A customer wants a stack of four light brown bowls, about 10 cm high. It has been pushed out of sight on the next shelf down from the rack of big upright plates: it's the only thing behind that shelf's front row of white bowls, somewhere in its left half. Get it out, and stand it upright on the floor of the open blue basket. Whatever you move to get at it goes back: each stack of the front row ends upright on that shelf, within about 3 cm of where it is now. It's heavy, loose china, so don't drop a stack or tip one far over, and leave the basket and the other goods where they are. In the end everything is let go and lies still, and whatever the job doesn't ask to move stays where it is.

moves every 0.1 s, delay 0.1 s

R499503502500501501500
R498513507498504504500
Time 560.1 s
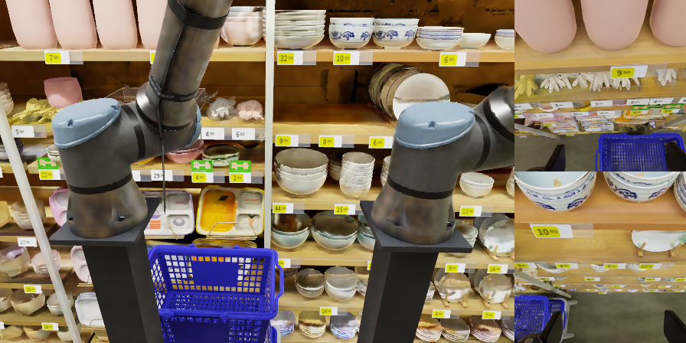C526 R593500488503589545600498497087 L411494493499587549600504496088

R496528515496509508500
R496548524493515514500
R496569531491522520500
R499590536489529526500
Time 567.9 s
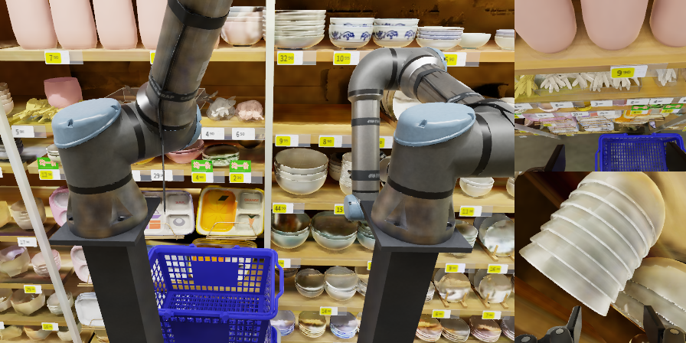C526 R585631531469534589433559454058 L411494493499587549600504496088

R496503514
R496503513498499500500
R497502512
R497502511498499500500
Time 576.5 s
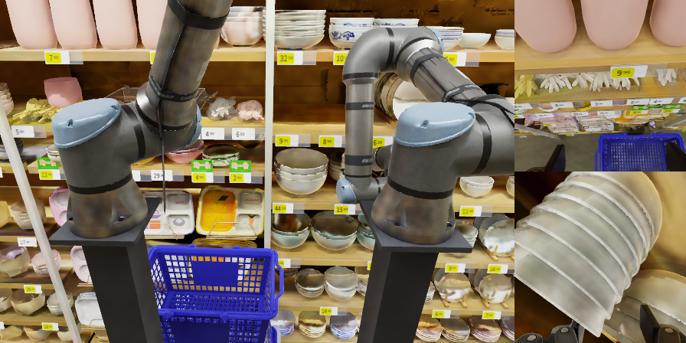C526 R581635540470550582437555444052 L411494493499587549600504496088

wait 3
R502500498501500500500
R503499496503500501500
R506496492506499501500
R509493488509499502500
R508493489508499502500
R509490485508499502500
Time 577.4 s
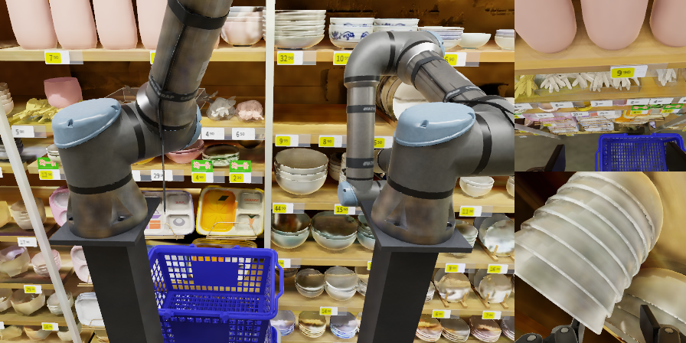C526 R582634539470546584437556446052 L411494493499587549600504496088

R510488481508500502500
R510487479506500502500
R509487477504501503500
R508487477502501503500
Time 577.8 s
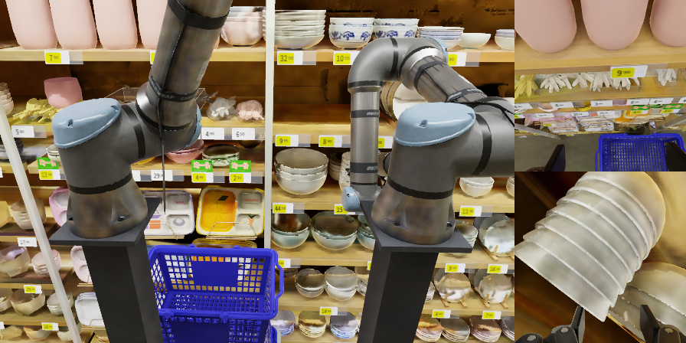C526 R584631535469540586436559450052 L411494493499587549600504496088

R508488478501501503500
R506491483
R506491483499501503500
R506491483498502504500
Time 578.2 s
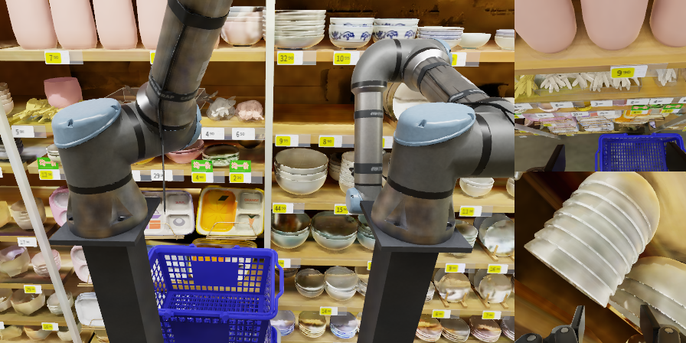C526 R586628530468538587435558451052 L411494493499587549600504496088

R507490481497503504500
R507489481497503505500
R507488480497503505500
R506490484498503504500
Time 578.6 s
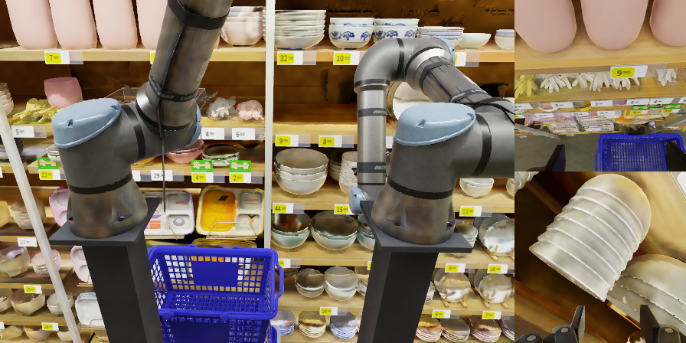C526 R587627525469539587432555451052 L411494493499587549600504496088

R508490485498504504500
R511489486499505504500
R514489486499506505500
R516488486499506505500
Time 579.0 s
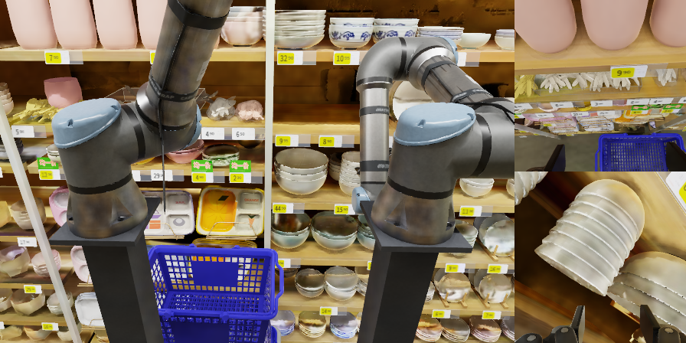C526 R589625521470539587429551452052 L411494493499587549600504496088

R517488485498507505500
R517488485498507505500
R514490488498506504500
R515490489499506504509
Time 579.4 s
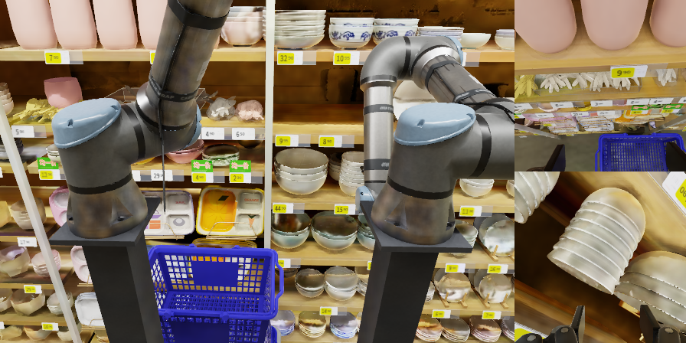C526 R593622517473539588424547456052 L411494493499587549600504496088

R516490489499507504509
R517490489499507504509
R518489488499508504509
R519489488499508504500
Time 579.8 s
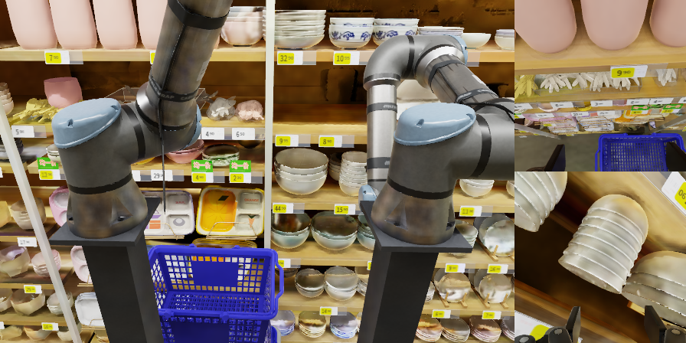C526 R596620515477540589420544459060 L411494493499587549600504496088

R518490489499508504500
R517490490499507504500
R513492492499506503500
R512493493499505503500
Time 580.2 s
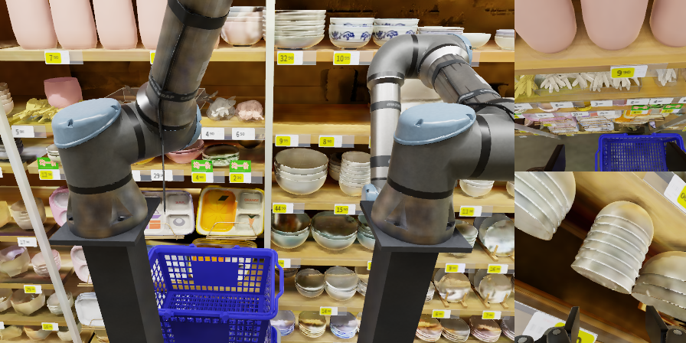C526 R600618512481540590416541464061 L411494493499587549600504496088

R511493493499505503500
R511493493499505503500
R511493494499505502500
R510494494500504502500
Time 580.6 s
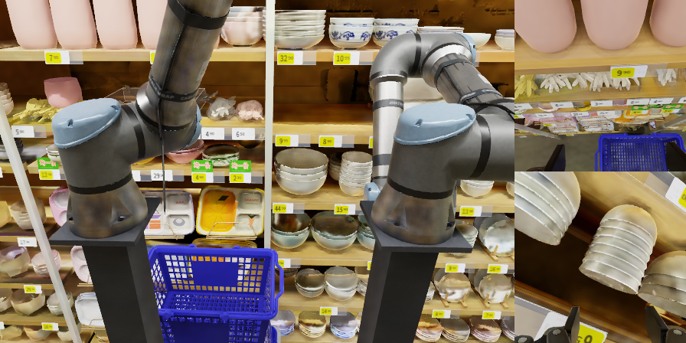C526 R603617510484540590414539467061 L411494493499587549600504496088

R509494495500504502500
R508495495500503502500
R507495496500503502500
R507495496500503501500
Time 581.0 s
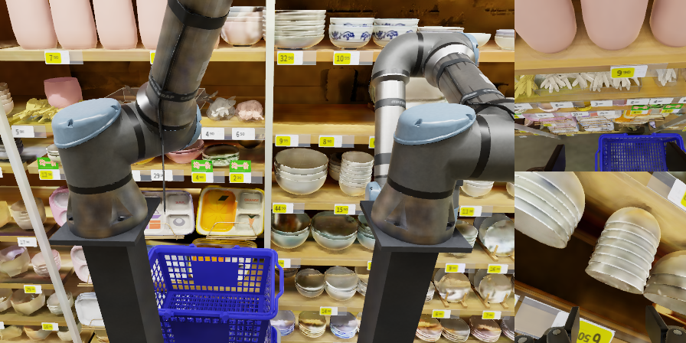C526 R605616508486541590412537470061 L411494493499587549600504496088

R506495497
R506496497500502501500
R505496497
R505496497500502501500
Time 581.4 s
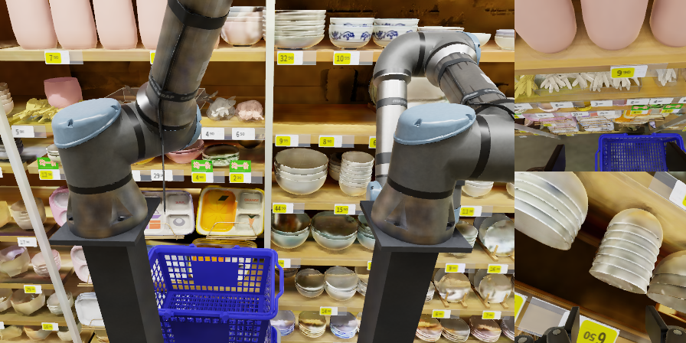C526 R606615508487541590411536471061 L411494493499587549600504496088

R503497498
R503497498500502501505
R503497499500502501505
R503497498500502501505
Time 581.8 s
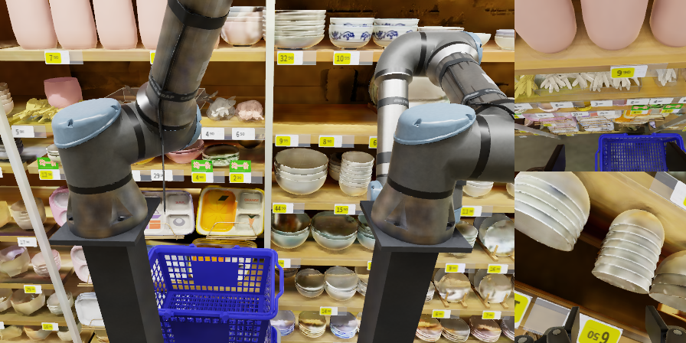C526 R607615507488541591411535472061 L411494493499587549600504496088

R503497498500501501505
R503497498
R504497498500501501500
R504496498
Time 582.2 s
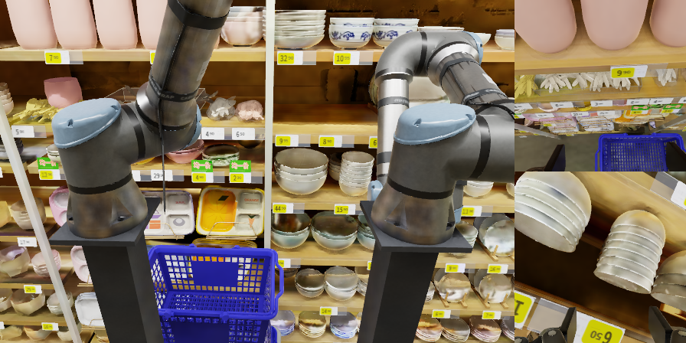C526 R608614506489541591410535473066 L411494493499587549600504496088

R504497498500502501500
R504497498
R503497499
R502497499
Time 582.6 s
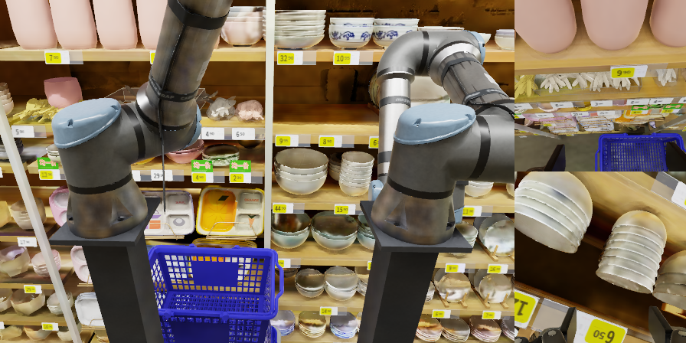C526 R609614506489541591410534474066 L411494493499587549600504496088

R501498500
R501498500
hold
hold
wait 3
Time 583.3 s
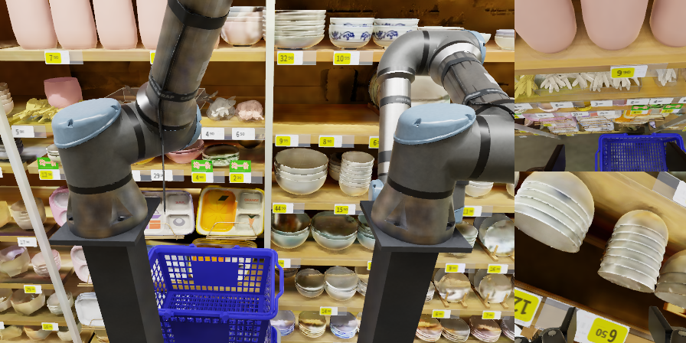C526 R609613506490541591409534475066 L411494493499587549600504496088

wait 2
R503506503500501501500
R512520511500505505500
R526541521500511510500
R541564531501516516500
R554582537502521521500
R563593539503523524500
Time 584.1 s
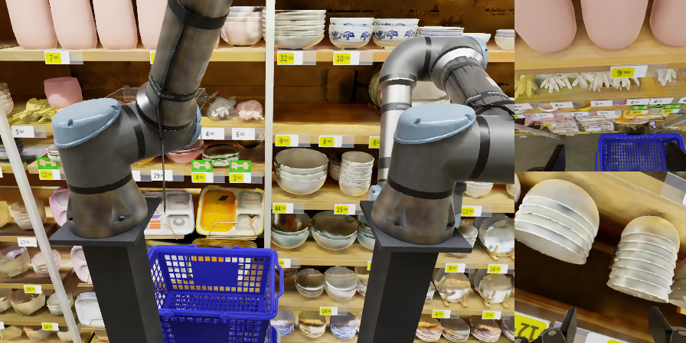C526 R615621510494539592406528482066 L411494493499587549600504496088

R566594536504524525500
R562586529504522523500
R550568521504517518500
R534546513503511512500
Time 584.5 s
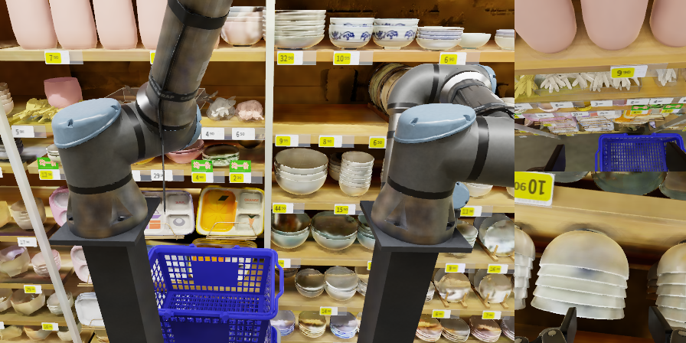C526 R630642519505536593400509501066 L411494493499587549600504496087

R520528507502507508500
R510516503501503504500
R505509501
R502506499
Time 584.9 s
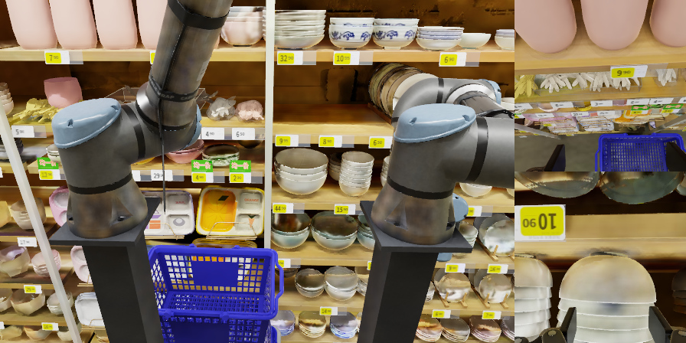C526 R636650521509534594400501509066 L411494493499587549600504496087

R500504499
R500504499
R499502499
hold
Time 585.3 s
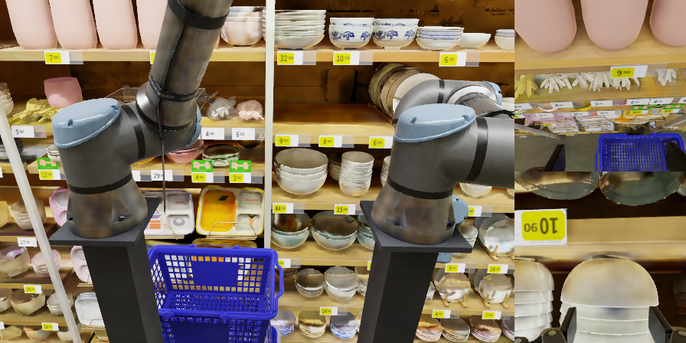C526 R637651521509534594400500509066 L411494493499587549600504496087

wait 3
R500499505
R500499511
R500499517500501500500
R501498522
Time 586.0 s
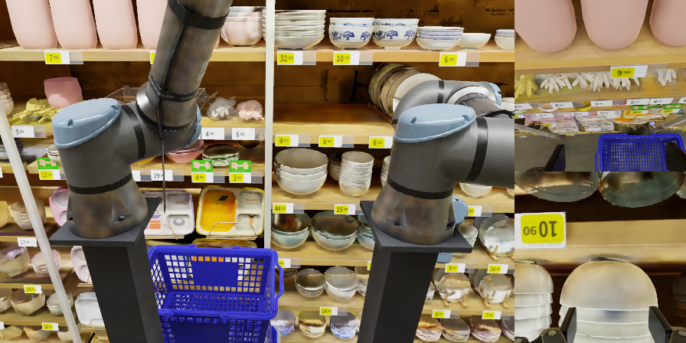C526 R637652521509534594400500509066 L411494493499587549600504496087

R501498525
R501498522
R502498522
R502497523
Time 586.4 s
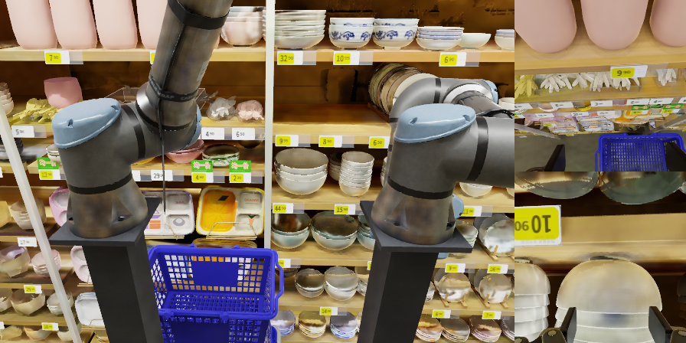C526 R637652526509535593400500510066 L411494493499587549600504496087

R502497524
R502497526
R502497524
R502497525
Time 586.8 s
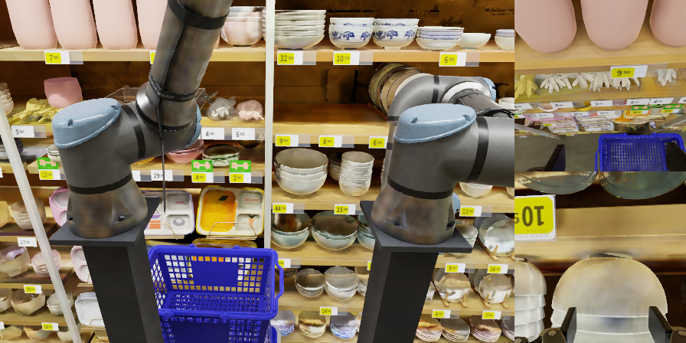C526 R637652531509535593400500510066 L411494493499587549600504496087

R502497525
R503497526
R502497527
R502497528
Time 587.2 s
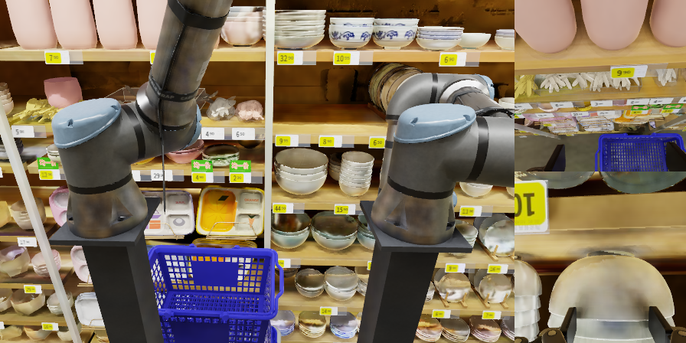C526 R638652536509535593400500510066 L411494493499587549600504496087

R502497522
R502497522
R502497522
R502497524
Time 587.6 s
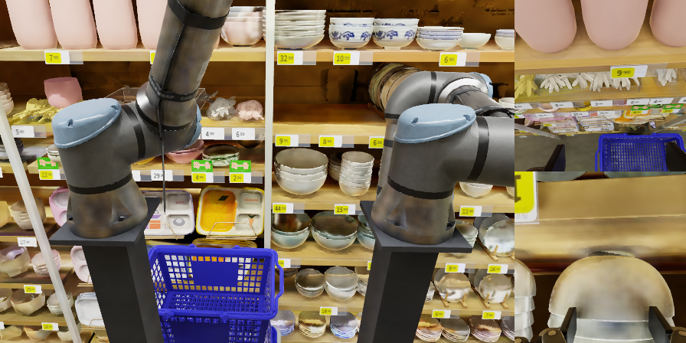C526 R638652542509535593400500510066 L411494493499587549600504496087

R502496525
R502496524
R502496522
R502496520
